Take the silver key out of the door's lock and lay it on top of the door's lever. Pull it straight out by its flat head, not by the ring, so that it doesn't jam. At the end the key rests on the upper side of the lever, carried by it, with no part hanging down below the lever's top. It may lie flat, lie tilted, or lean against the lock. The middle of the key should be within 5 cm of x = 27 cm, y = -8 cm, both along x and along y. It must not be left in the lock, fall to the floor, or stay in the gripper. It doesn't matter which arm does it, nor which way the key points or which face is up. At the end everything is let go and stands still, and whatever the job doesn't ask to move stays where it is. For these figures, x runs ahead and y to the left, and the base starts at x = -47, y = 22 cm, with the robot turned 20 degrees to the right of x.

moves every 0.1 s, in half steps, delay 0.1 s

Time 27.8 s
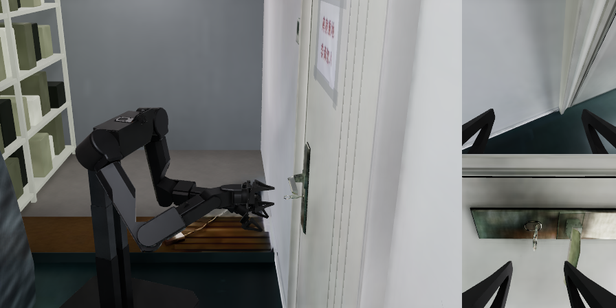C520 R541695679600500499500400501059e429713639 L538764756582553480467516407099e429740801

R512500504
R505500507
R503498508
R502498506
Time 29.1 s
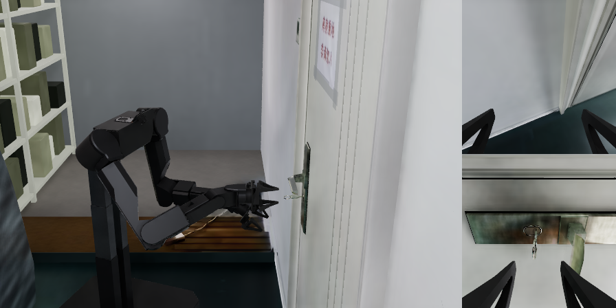C520 R545695680600499500499400501045e432712641 L538764756582553480467516407099e429740801

R527506498499502503495
R525506497501502502495
R526502497
R523502498
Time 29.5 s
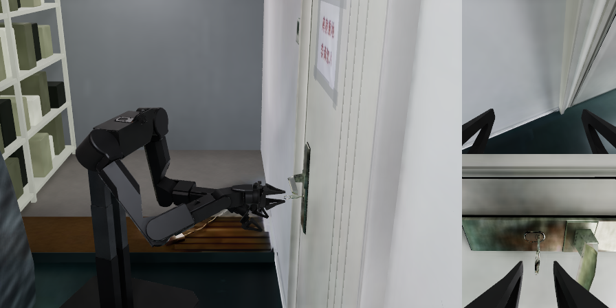C520 R551696680600500499500400501035e436710643 L538764756582553480467516407099e429740801

R518502496
R517502494
R516500496
R514500497
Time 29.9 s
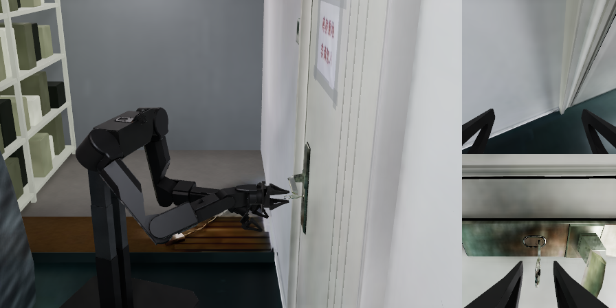C520 R554696680600501499501400500035e439708644 L538764756582553480467516407099e429740801

R509498497500500500491
R509500497500500500491
R508500497500500500469
R504500499500500500474
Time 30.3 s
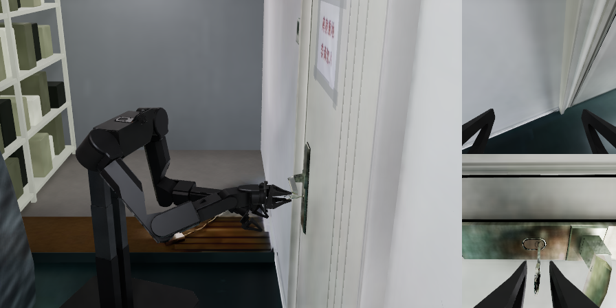C520 R556696680600501499501400500019e440707645 L538764756582553480467516407099e429740801

R500500500500500500488
hold
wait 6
R487500499
R476500498
